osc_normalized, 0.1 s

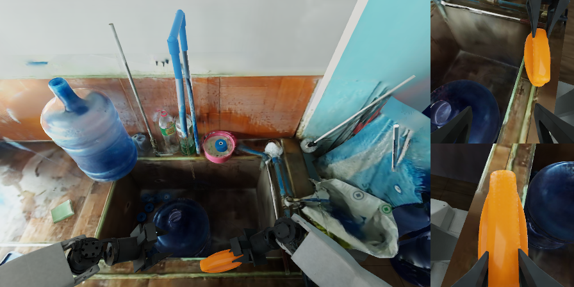R 296 11 145, -18 69 -70, 97 25 -1, 26. L 312 212 226, 27 -74 -61, -94 -34 1, 59. Base. Camera 162 58 897, 61 2 -79, 1 -100 -2

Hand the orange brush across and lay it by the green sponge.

[0.050, 0.054, 0.025, 0.005, -0.011, 0.010, 0.65, 0.000, 0.000, 0.000, 0.000, 0.000, 0.000, -0.34, 0.000, 0.000, 0.000]
